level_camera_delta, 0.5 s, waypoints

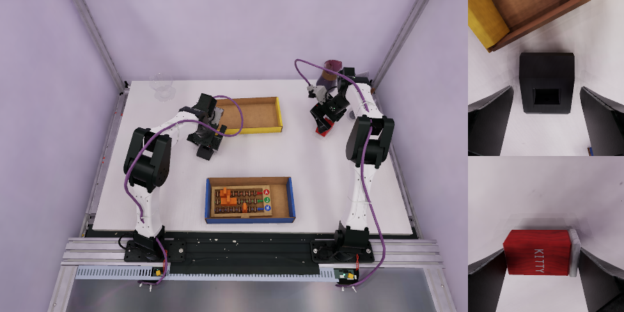R 351 928 669, -31 93 19, 66 7 75, 76. L -127 940 580, 13 93 33, 92 1 -39, 77. Camera 966, -2 87 49, 100 2 0

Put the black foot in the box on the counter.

R463437450506483501460 L499504499499500500501
